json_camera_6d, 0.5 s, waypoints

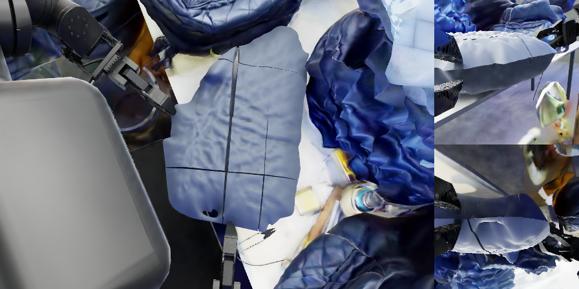R 31 183 899, 10 -89 44, 2 -44 -90, 19. L -103 -78 955, 78 61 17, -22 1 98, 26. Camera 1001, 0 -18 -98
{"right": {"position": [0.031, 0.183, 0.899], "rotation": [-0.995, -0.099, 0.021, 0.024, -0.436, -0.899], "gripper": 0.019}, "left": {"position": [-0.103, -0.078, 0.955], "rotation": [-0.591, 0.794, -0.139, -0.220, 0.006, 0.976], "gripper": 0.026}}

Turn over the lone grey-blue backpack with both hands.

{"right": {"position": [0.028, 0.181, 0.898], "rotation": [-0.995, -0.093, 0.019, 0.023, -0.425, -0.905], "gripper": 0.000}, "left": {"position": [-0.106, -0.078, 0.958], "rotation": [-0.591, 0.794, -0.142, -0.238, -0.004, 0.971], "gripper": 0.000}}
